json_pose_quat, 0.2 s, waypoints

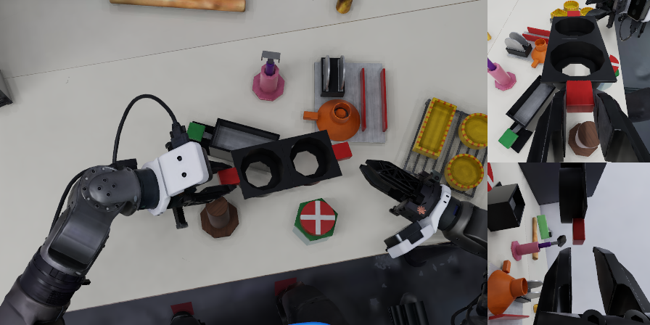R 260 -179 140, 65 75 15, 0 -19 98, 16. L 275 21 177, 7 -86 -51, -100 -8 0, 22. Camera 77 36 958, 26 -5 -96, -20 -98 0
{"right": {"position": [0.260, -0.179, 0.140], "rotation": [0.220, 0.267, 0.597, 0.724], "gripper": 0.016}, "left": {"position": [0.275, 0.021, 0.177], "rotation": [0.334, 0.639, -0.589, 0.366], "gripper": 0.022}}

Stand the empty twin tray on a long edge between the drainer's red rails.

{"right": {"position": [0.270, -0.167, 0.142], "rotation": [0.218, 0.271, 0.595, 0.724], "gripper": 0.034}, "left": {"rotation": [0.332, 0.639, -0.590, 0.365], "gripper": 0.007}}
